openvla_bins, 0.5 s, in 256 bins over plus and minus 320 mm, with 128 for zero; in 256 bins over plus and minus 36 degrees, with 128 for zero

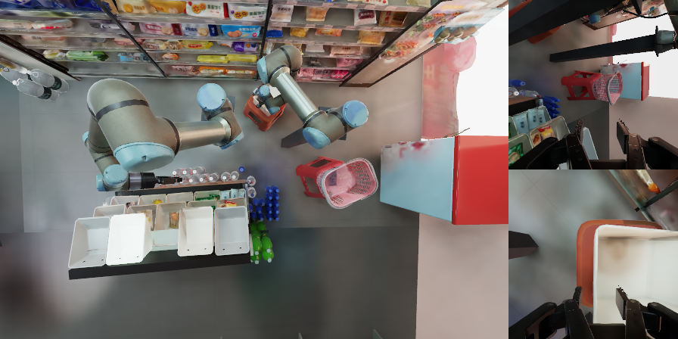R 66 -538 1649, -1 -7 100, 67 -74 -4, 48. L -379 51 1012, 78 -1 62, 62 4 -78, 48. Camera 940, 6 3 -100

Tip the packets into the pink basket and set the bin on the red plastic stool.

128 129 118 128 128 128 139 128 128 128 128 128 128 141
